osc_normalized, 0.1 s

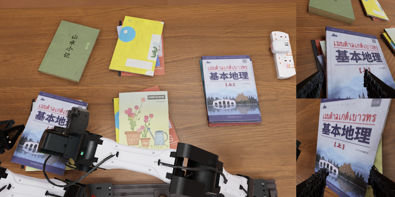R 182 291 117, 38 50 -78, -5 -83 -55, 52. L 221 459 104, 65 -56 -52, -38 -83 41, 51. Camera 32 35 897, 32 -1 -95, -3 -100 0

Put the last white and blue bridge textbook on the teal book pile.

[0.000, 0.002, -0.072, -0.008, 0.006, 0.009, -0.16, 0.006, -0.001, -0.069, 0.000, 0.000, 0.000, -0.15]
